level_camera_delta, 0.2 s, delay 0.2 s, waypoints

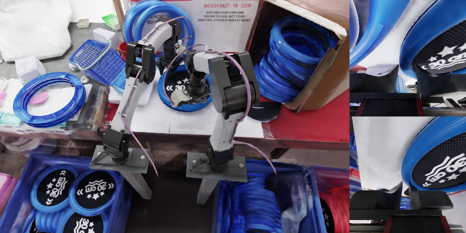R 103 702 529, 1 100 -1, -49 1 87, 18. L -64 725 712, 0 100 -5, 80 -3 -60, 50. Camera 762, -2 84 54, 100 3 0

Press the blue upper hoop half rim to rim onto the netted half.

R500503500501500500499 L501494504500500500501
